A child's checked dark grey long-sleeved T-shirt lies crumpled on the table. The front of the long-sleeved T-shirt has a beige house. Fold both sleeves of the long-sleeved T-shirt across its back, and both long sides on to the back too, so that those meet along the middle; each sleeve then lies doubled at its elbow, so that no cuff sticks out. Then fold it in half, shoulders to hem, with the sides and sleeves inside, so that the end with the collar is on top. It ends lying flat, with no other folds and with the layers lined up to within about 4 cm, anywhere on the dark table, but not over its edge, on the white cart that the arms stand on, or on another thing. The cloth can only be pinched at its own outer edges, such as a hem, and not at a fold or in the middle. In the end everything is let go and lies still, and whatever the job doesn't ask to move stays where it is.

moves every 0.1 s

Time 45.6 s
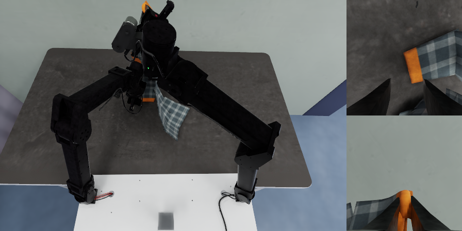C561 R482574369483492598561421504011 L462690380509595531524468591036

hold
hold
hold
hold
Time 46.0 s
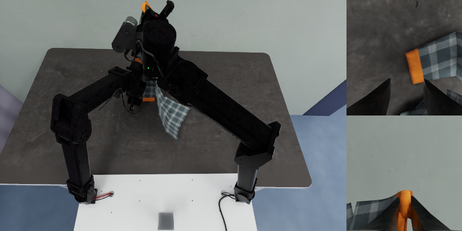C561 R482574369483492598561421504011 L462690380509595531524468591036

hold
hold
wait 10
L502509505501493500500
L505519511501485500500
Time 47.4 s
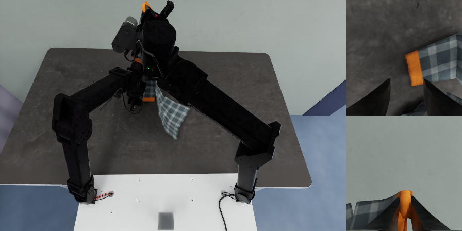C561 R482574369483492598561421504011 L462691380508595532522467592036

L506523513501484499500
L504519512502487499500
L503514511502490499500
L503510508502492499500
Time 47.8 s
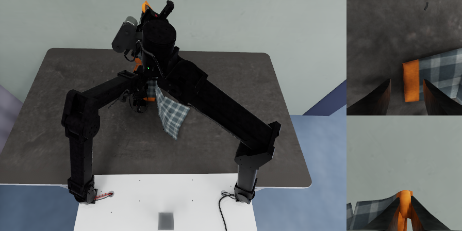C561 R482574369483492598561421504011 L464699385502594533506467594036

L502509505501495499500
L501508505
L501508504
L500508504
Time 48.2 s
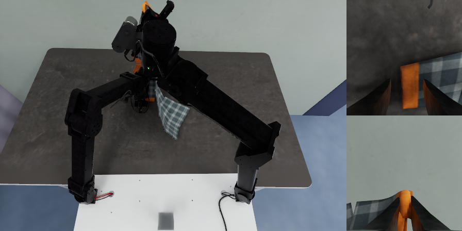C561 R482574369483492598561421504011 L464703386501594534504466594036

L500507504
L500508504
L500507503
L499504502500499500463
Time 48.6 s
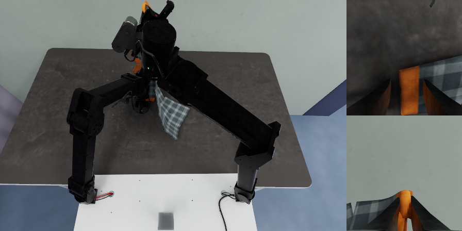C561 R482574369483492598561421504011 L465705387501594534503466594036

L499501501500499500464
L499500501500499500479
L499500501500499500489
L499501500500499500489
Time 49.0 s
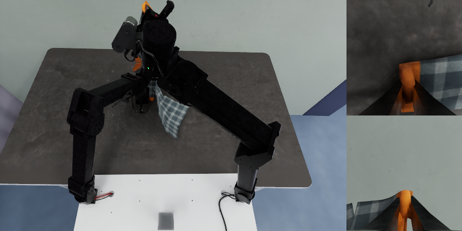C561 R482574369483492598561421504011 L465705387501594534503466594012

L499501500500499500489
hold
hold
hold
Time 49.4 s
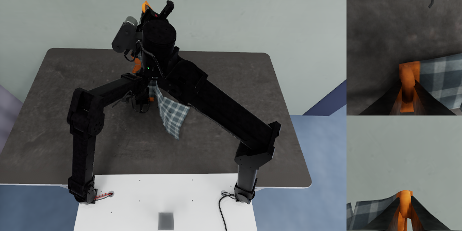C561 R482574369483492598561421504011 L464705387501594534502466594012

hold
hold
hold
hold
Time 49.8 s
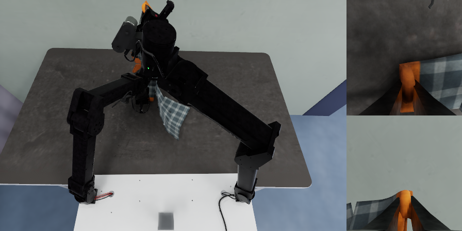C561 R482574369483492598561421504011 L464705387501594534502466594012

hold
hold
hold
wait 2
R513496506500500502490 L496488503502503500490
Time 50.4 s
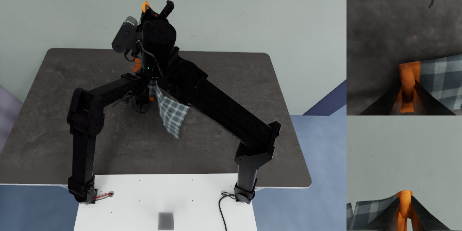C561 R482574369483493598561421505011 L464705387501594534503466594012

R526491512500501503490 L493475506504505500490
R535488515500501504490 L491465508506507500490
R521492509 L496475505504506500490
R519494506500499502490 L495475504504507500490
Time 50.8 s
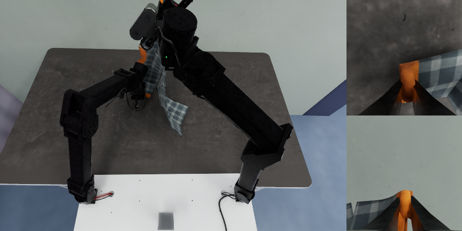C561 R493570374486492599565424503011 L461696390502592539508461592012

R524494508499498502490 L492469502504508501490
R534491510499500504490 L489460504506508501490
R522493506500500503490 L493473503505506500490
R520494503500499503490 L494474501505507500490
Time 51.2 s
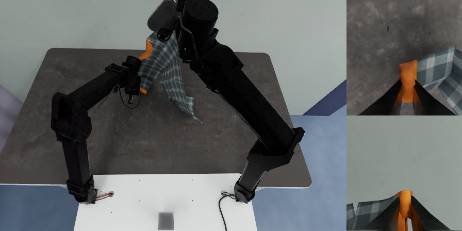C561 R504567377487492599568426503011 L457686391504590544515456588012

R525494504499499503490 L492469500505508501490
R535491505499500504490 L488460501507509502490
R522493502500499503490 L492473501505506501490
R520495499500499503490 L492474499505507501490
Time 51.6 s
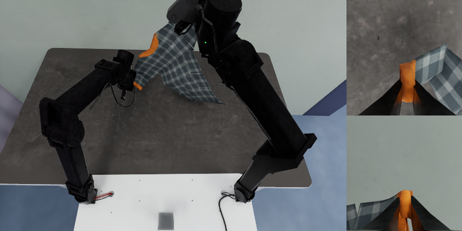C561 R514564378488492599571429503011 L453676391505587549523451584012

R524496498499499503490 L491468497506508502490
R533493499498500504490 L487459497508509503490
R520495498499499503490 L492473499506506502490
R518497496499499503490 L493474497506506502490
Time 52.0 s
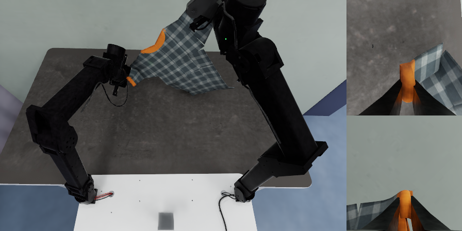C561 R524562378489492599574433503011 L449665390506583555530446578012

R523497495499499504490 L490468494507508503490
R531495493498500505490 L487459493509509504490
R519495495499500504490 L491473496506506503490
R517498493499499503490 L492475494505506503490
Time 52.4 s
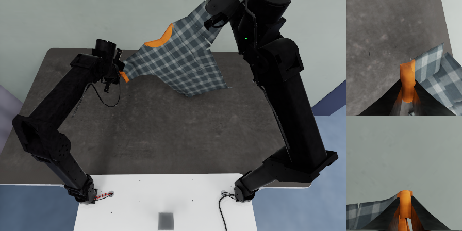C561 R534560376490493599577437503011 L444655388507579560538442572012

R522499491498499504490 L490469491507507504490
R528496487498500505490 L487460490510508505490
R517496491499500503490 L492472494507506503490
R515498490499500503490 L492475492506506504490
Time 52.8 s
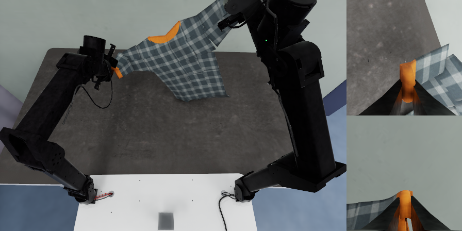C561 R542559372491494599580441504011 L440645385507575566546439565012

R519500488498500504490 L489470488507507505490
R525498483498500506490 L487461485510508506490
R516498489499500504490 L492474491507506504490
R513500489498500504490 L493475489507506505490
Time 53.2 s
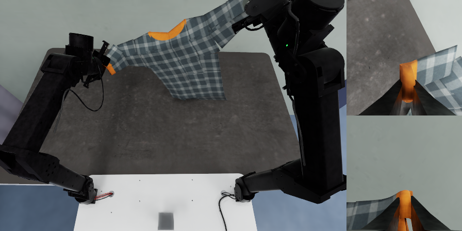C561 R550557367492495600584445504011 L436636380507570571554437556012

R516502485497500504490 L490471485508507507490
R521500479498500505490 L488462481510508508490
R513498485500500504490 L492474488507505505490
R510501486499500504490 L493476487507505505490
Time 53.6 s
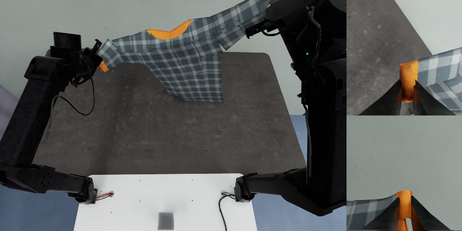C561 R556556361493495600586450504011 L432627375506565576562438548012

R513503483497500505490 L491471482509506507490
R516503477497501506490 L489464477511507508490
R510500483499500504490 L493475485507505506490
R508502484498500504490 L494478485507505507490
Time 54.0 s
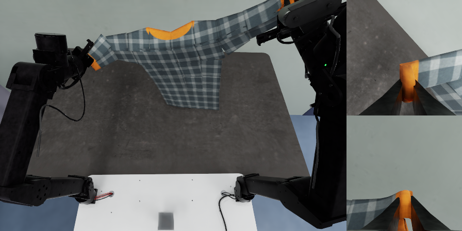C561 R561557354494497600590456504011 L429618368506559581570440539012

R509505481497500505490 L492474479509506508490
R511505476497501506490 L490467474511506509490
R511503472498501507490 L491467472511506510490
R509505472498501507490 L492470471510506511490
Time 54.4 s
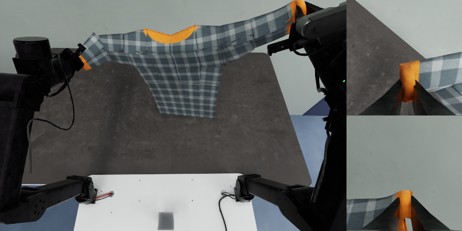C561 R565557344495499600593463504011 L425609359504551586579445529012

R506507476497500507490 L492470472510506511490
R505507475497500507490 L493471471511506512490
R503508473497500507490 L494473468511506512490
R502508474497500507490 L494475470510505511490
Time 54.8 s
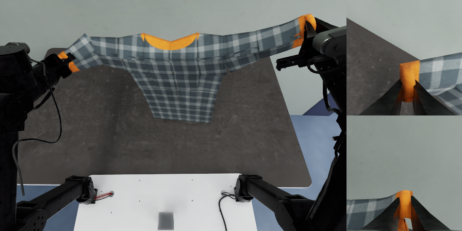C561 R567559335495501600595471505011 L422601350503543590587454519012

R501509475497501507490 L495477469510505512490
R500511474497500508490 L496477467510505513490
R502510475497501507490 L497478468510504511490
R501510475497500507490 L497479467510504512490
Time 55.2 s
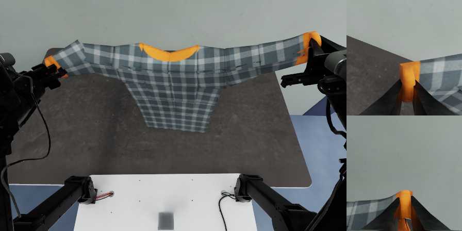C561 R567562324495503600598481506011 L420594337501533594594467510012

R502511473497501507490 L497479465511504513490
R507511476497503506490 L498481468510504512490
R503511475498502507490 L500483467510504512490
R502512476497502507490 L501485466509504512490
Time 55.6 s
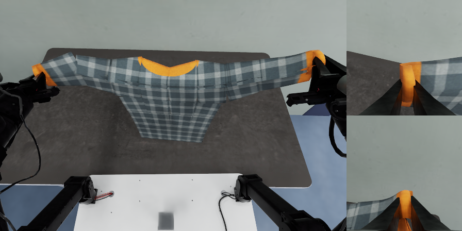C561 R568565315496505600599490505011 L419589325501524597598481504012

R500511477498501506490 L500485467509503511490
R500508486498500503490 L501489479507503507490
R500508489498500503490 L502492483506503506490
R501508489498500503490 L500492482506502506490
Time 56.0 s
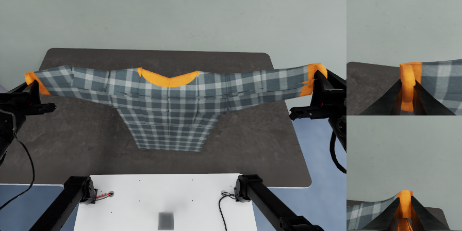C561 R568568309496507600600496505011 L419586318501519598600490501012

R501507488499500503490 L500491481506502506490
R501506490 L501492483506501505490
R502505492499502501490 L501493485506501504490
R501505492499501501490 L502493487505502504490
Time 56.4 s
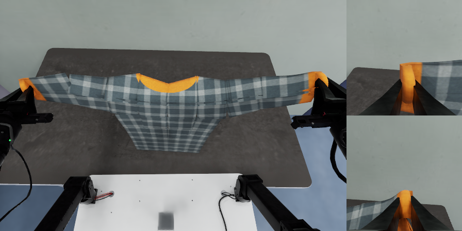C561 R569569306495507600600498505011 L419585314500515599600496501012

R500505492499501502490 L502492488505503503490
R500505492 L502493487505502503490
R500505493499500501490 L501493486505501503490
R500504495 L501493489504501502490
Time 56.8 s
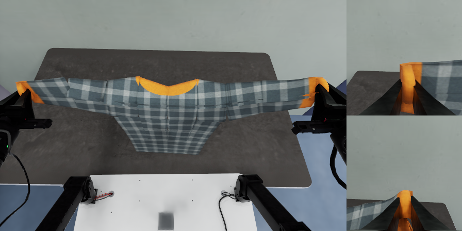C561 R569570304496508600600501504011 L419585311500513599600500500012

R500503497 L502494492504502501490
R501502498 L502495494503502500490
R501501498 L502495494503501500490
R501501498 L501494494503501500490
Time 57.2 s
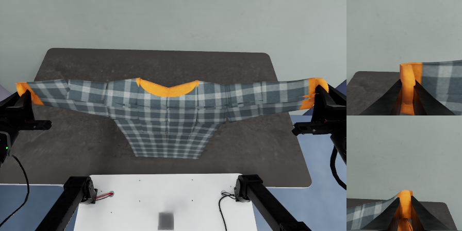C561 R569570304495508600600501505011 L419585311500513599600501500012

R501502498 L502494495503502500490
R501502499 L502496496503501500490
L500497498
L501498499
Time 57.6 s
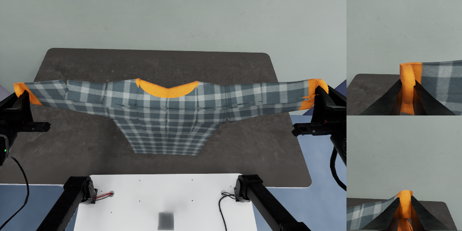C561 R569571303496508600600501504011 L419584310500511599600501499012

hold
hold
hold
hold
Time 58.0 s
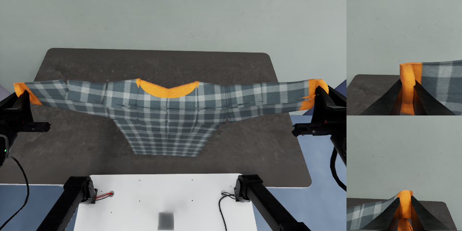C561 R569571303496508600600501504011 L419583310501510599600501499012

hold
hold
hold
hold
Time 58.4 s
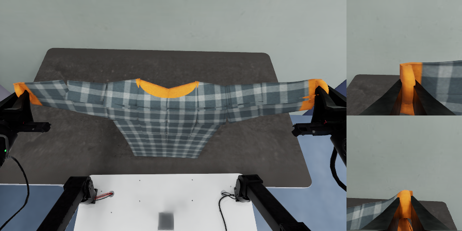C561 R569571303496508600600501504011 L419583310501510599600501499012

hold
hold
hold
hold
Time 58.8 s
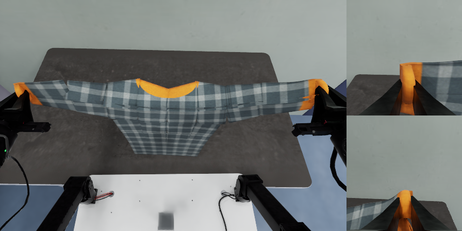C561 R569571303496508600600501504011 L419583310501510599600501499012

hold
hold
hold
hold
